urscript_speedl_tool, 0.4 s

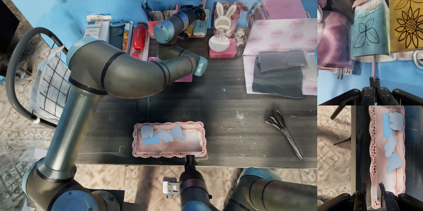R 27 795 159, -3 80 60, 4 -60 80, 23. L 121 698 849, 54 31 78, -82 0 57, 2. Camera 863, -9 89 45, 99 10 0

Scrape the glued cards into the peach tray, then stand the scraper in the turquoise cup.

speedl(in_tool([0.000, 0.000, 0.000, 0.00, 0.00, 0.00]), a=5) # right
rq_move(191) # right
speedl(in_tool([0.032, 0.000, 0.008, 0.00, 0.00, 0.00]), a=5) # left
rq_move(255) # left
